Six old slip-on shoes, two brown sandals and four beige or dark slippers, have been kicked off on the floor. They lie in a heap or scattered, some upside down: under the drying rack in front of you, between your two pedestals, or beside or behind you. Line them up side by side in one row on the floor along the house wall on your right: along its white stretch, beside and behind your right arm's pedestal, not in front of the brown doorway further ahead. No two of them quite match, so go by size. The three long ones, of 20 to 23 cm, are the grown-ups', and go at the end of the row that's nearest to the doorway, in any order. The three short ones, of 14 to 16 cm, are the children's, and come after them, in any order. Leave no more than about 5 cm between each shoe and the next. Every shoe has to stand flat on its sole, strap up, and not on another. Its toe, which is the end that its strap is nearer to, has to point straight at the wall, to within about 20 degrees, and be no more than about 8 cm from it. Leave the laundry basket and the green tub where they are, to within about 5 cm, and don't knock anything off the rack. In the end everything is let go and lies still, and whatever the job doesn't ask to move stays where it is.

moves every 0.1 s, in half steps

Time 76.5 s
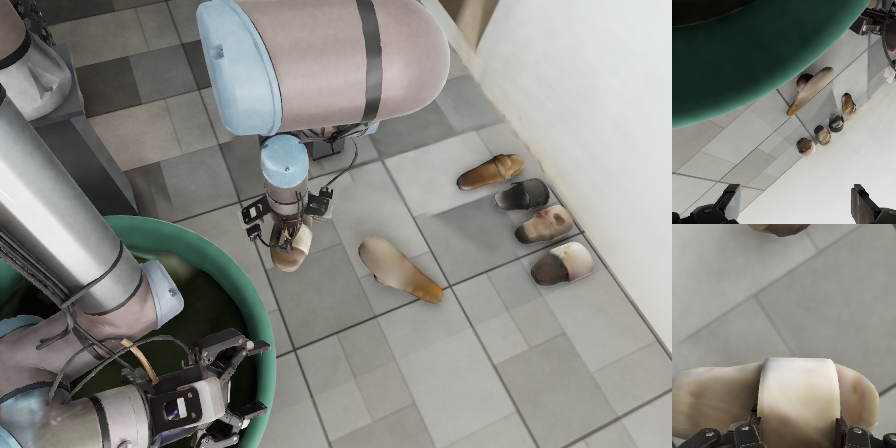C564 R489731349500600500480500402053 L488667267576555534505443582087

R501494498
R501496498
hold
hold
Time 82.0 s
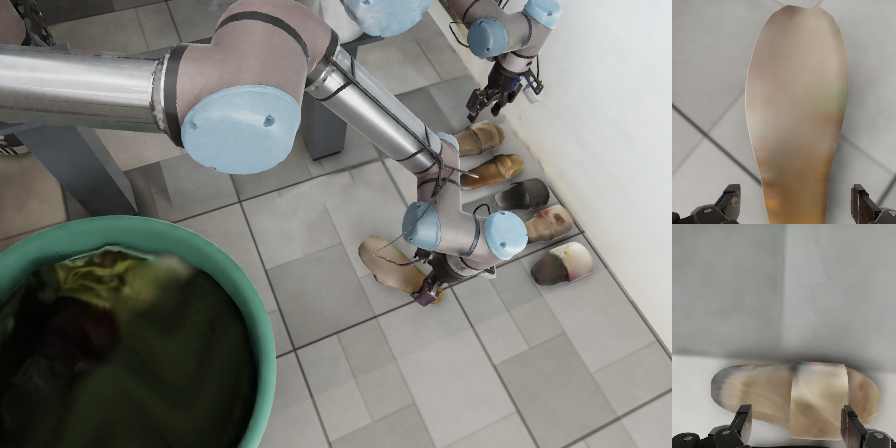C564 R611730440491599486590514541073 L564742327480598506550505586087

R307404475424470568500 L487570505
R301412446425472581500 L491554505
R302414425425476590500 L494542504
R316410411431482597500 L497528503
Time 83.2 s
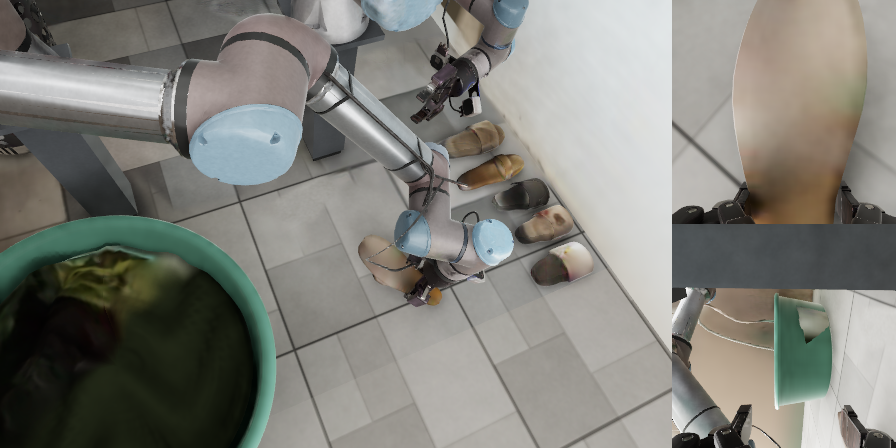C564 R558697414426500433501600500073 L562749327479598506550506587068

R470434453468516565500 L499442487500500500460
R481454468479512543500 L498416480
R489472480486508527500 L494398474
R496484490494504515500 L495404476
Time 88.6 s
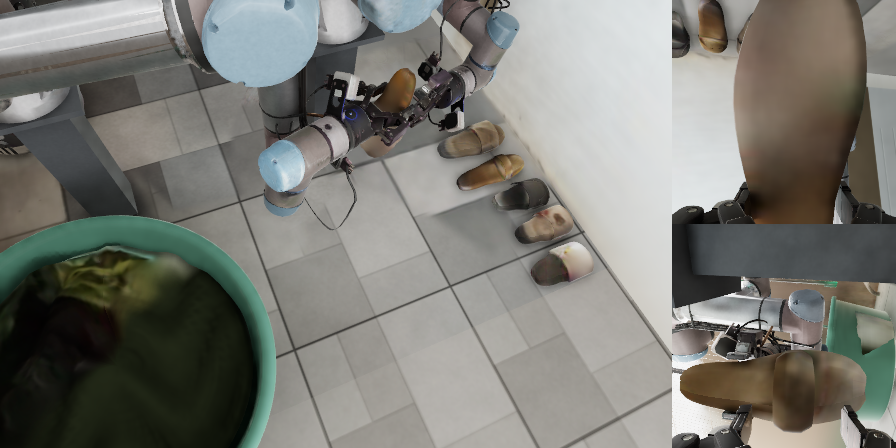C564 R550689406428478434478597491073 L543668399572515567432495574068

R443482450
R453484456
R463488465
R474490474
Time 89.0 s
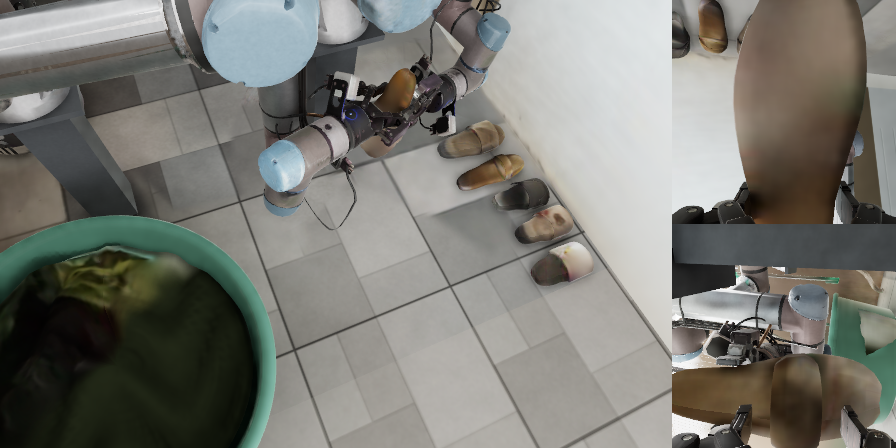C564 R544687401429478433478597492073 L543668399572515567433495574068

R482494481
R489496489500500500460
R493498495500500500460
R497498497500500500460
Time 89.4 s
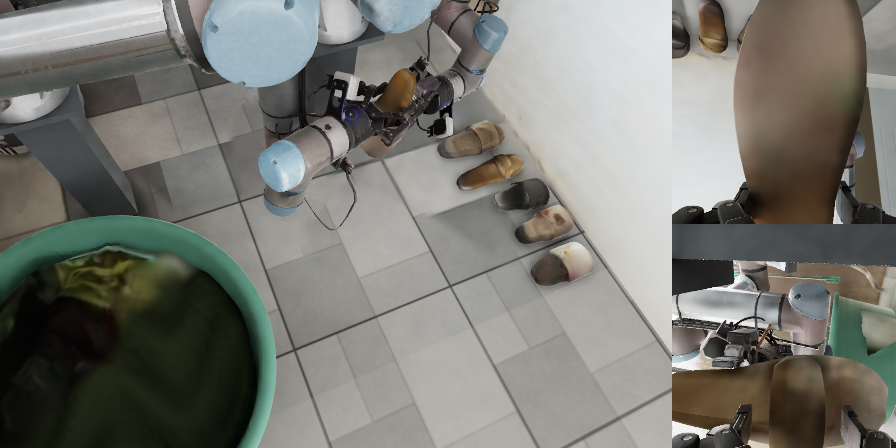C564 R542687399429478433478597492067 L543668399572515567433495574068

hold
R500498500500500500460
R500498500500500500460
R500498500500500500464
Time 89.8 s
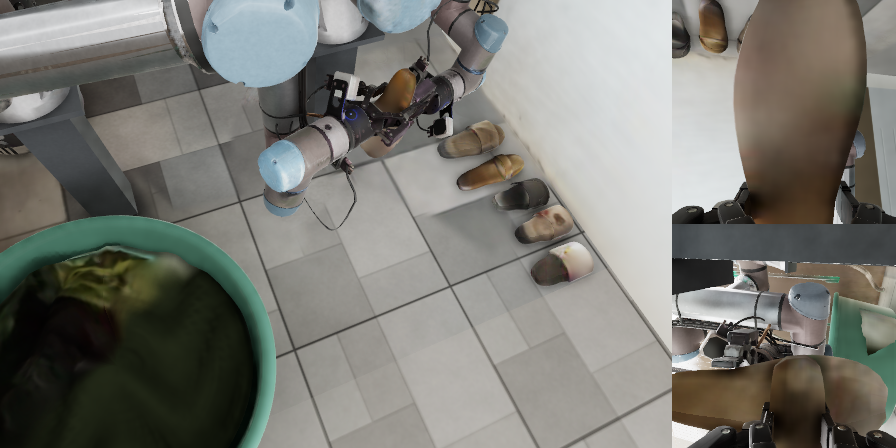C564 R542687399429478433478597492036 L543668399572515567433495574068

R500498500500500500464
R500500500500500500464
hold
hold
L500500500500500500520
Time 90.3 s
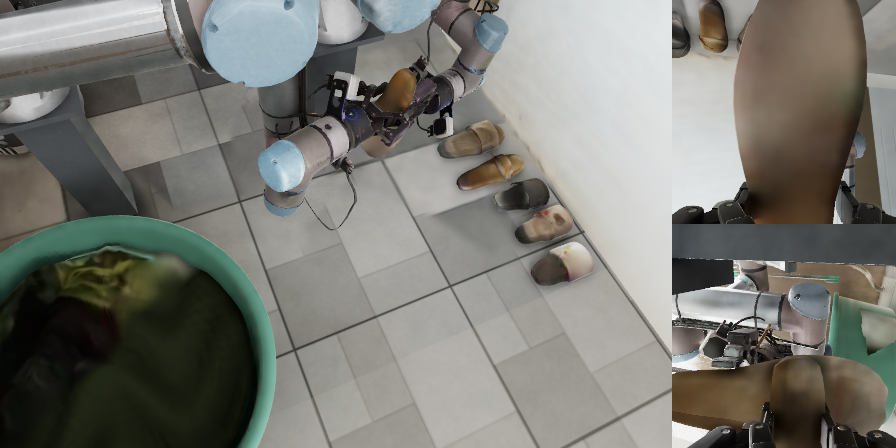C564 R542687399429478433478597492036 L543668399572515567433495574068

L498500499500500500520
L498500499500500500520
L498500499500500500520
L485496485500500500519
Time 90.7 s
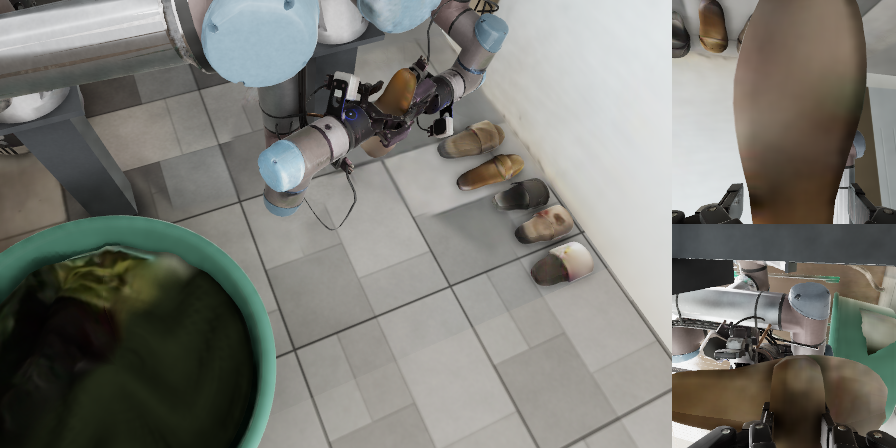C564 R542687399429478433478597492036 L543668399572515567433495574085

L470494472
R512510514506498492490 L447488450
R526518526511498483490 L429482431497504501500
R560542562525498461490 L450482440489512506500
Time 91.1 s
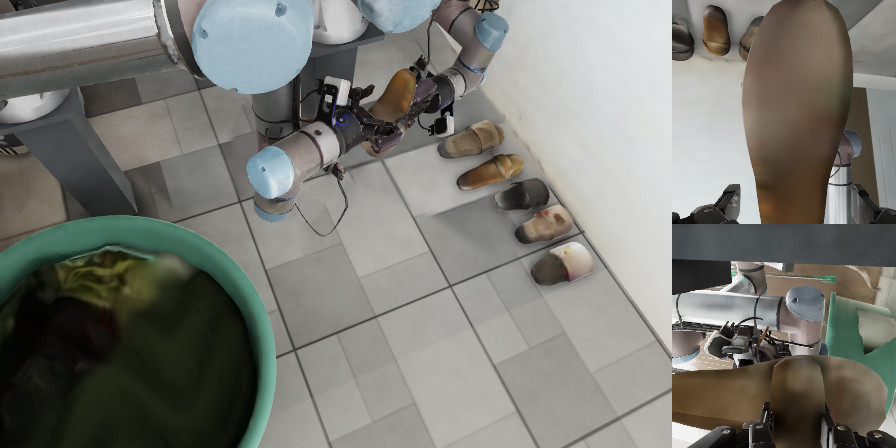C564 R543688400428481433481598493036 L538667394573515567433495574087

R591560593538496442490 L478482454478520510500
R609576618549498425490 L496486468475518513500
R621586636554500412490 L504490476477516514500
R620588642559504406490 L500492480481508514500
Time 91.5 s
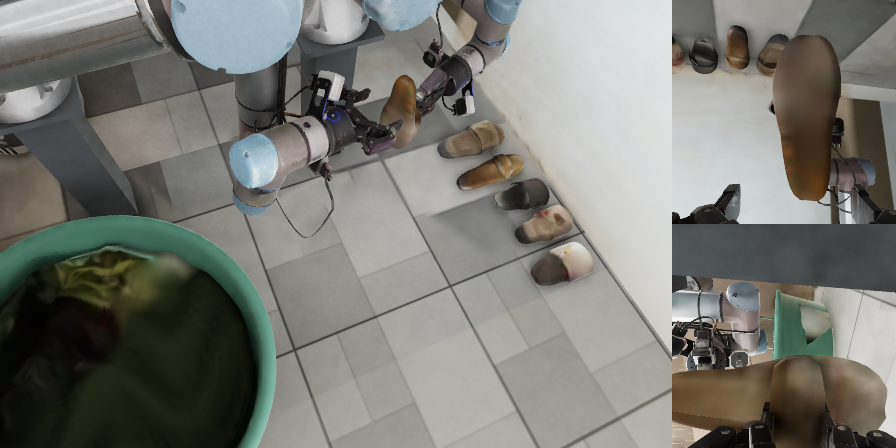C564 R553695411428508431504600508036 L536665389576523561438498578087

R620588646562508400490 L493492480485504511500
R622584647564514401490 L486490481490500509500
R624578648564518399490 L481490483492498509500
R633572647565524402490 L477488482492498508500
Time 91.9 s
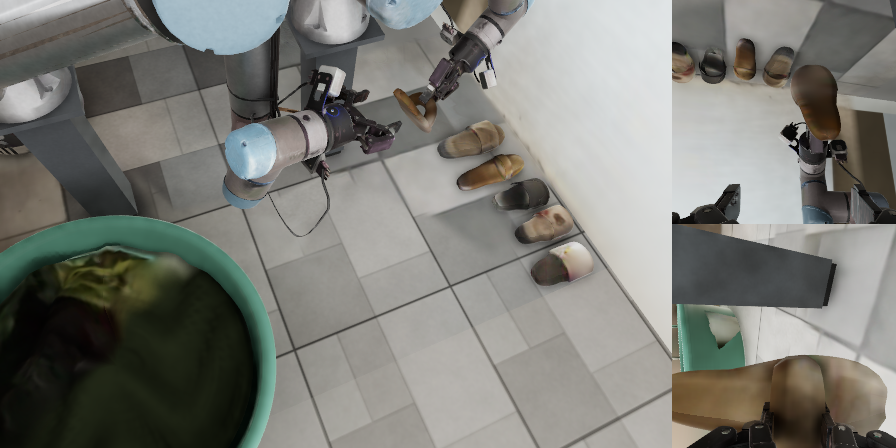C564 R567706427438553442543585531036 L535664387576530558439500579087

R639564648567526402490 L474486485495496507500
R650560648568530405490 L469484485498494506500
R656558649569532408490 L467482486498494506500
R661568644570534410490 L462482486502492505500
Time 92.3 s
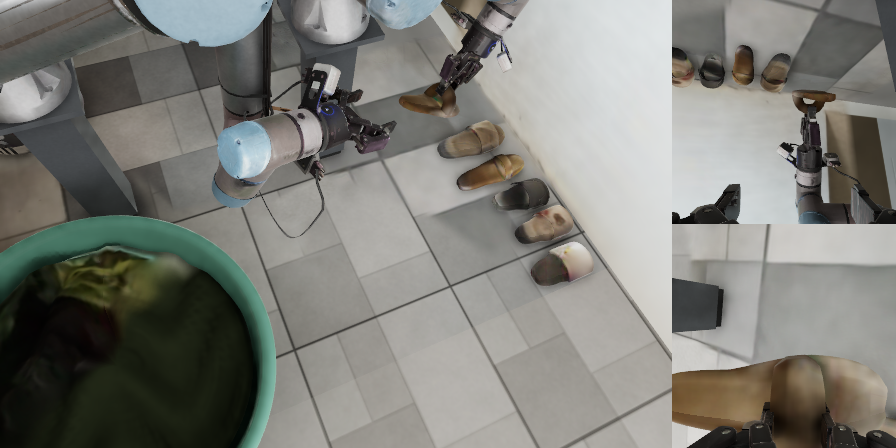C564 R584715445462587467575549543036 L532662385574533559438499578087

R660578639569536414490 L457480488505490504500
R626600608556528435490 L456484490507490503500
R593618578543522451490 L459488494508490501500
R558614548526514470490 L469492496506494500500
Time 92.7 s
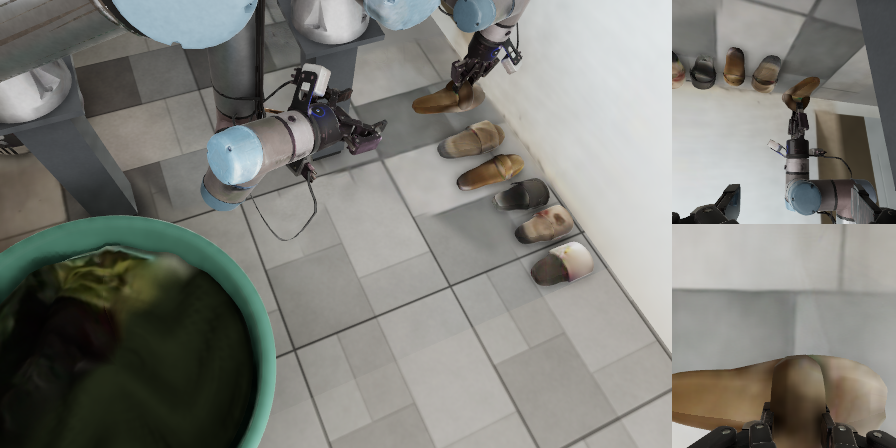C564 R601726460490599495591511540036 L527660384571533562435497576087

R532606527514508482490 L479494498504496500500
R516584513508504491490 L487498499
R508566506 L494500500
R504544502503500499520 L496502498
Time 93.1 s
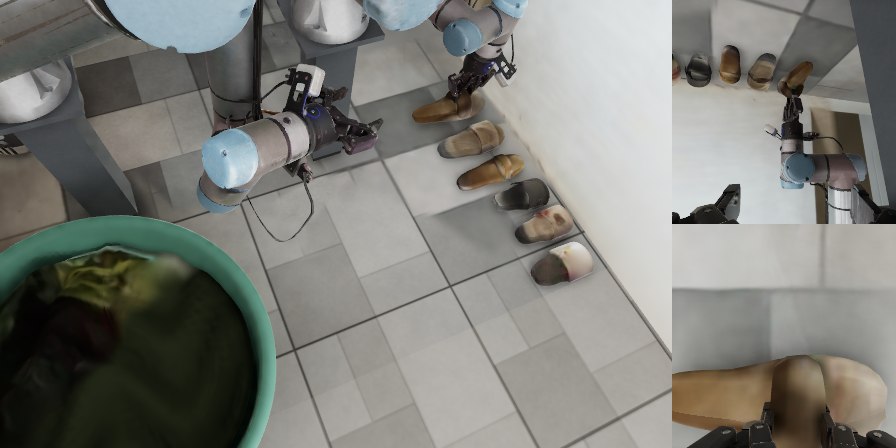C564 R605739463498600502593502537036 L524659384570532564434496575087

R504530502501500498520
R502516501500500500520 L498504499
R502508501500500500520
R502504501500500500519
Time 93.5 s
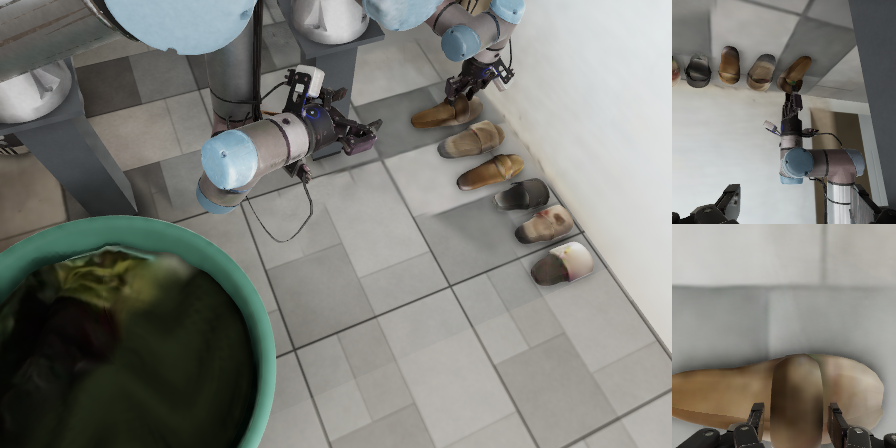C564 R605742463498600502593502537054 L524660384570532564433495575087

hold
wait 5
R498476499
R496454498
R493412495
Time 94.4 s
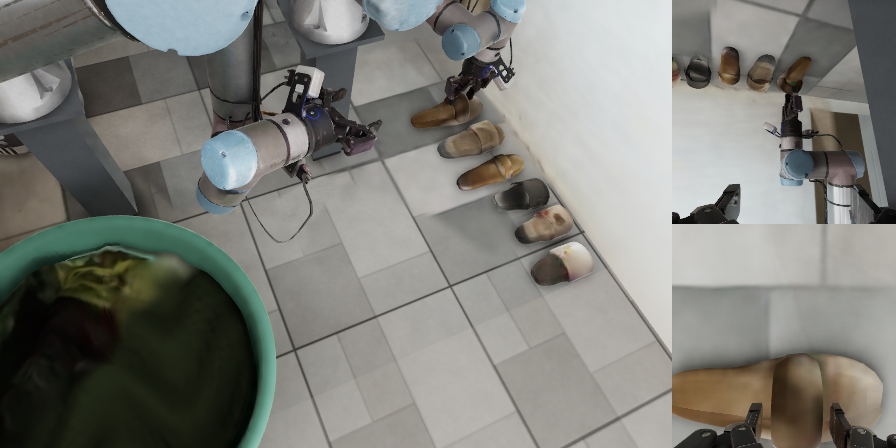C564 R605740463497600502593502537057 L524660384570532564434495575087

R492378494
R490364493
R488360493
R490380493
